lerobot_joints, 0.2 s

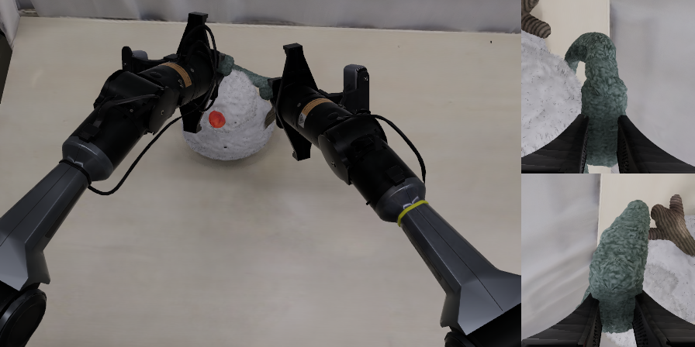R joints 33 113 -90 -2 23 105, 474 1 220, 63 41 -66, -66 -15 -73, 19. L joints -24 109 -90 1 29 -104, 501 99 234, 66 -27 -70, 72 -4 70, 19. Camera 85 -4 925, 34 3 -94, 8 -100 0
{"right_j1.pos": 32.8, "right_j2.pos": 113.0, "right_j3.pos": -89.6, "right_j4.pos": -1.7, "right_j5.pos": 22.9, "right_j6.pos": 105.3, "right_grip.pos": 19, "left_j1.pos": -24.4, "left_j2.pos": 109.3, "left_j3.pos": -89.5, "left_j4.pos": 0.7, "left_j5.pos": 29.0, "left_j6.pos": -104.5, "left_grip.pos": 19}

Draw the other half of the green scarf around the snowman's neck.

{"right_j1.pos": 34.9, "right_j2.pos": 109.7, "right_j3.pos": -82.5, "right_j4.pos": -1.3, "right_j5.pos": 17.2, "right_j6.pos": 106.2, "right_grip.pos": 0, "left_j1.pos": -25.4, "left_j2.pos": 104.5, "left_j3.pos": -79.3, "left_j4.pos": 0.9, "left_j5.pos": 22.2, "left_j6.pos": -106.3, "left_grip.pos": 0}
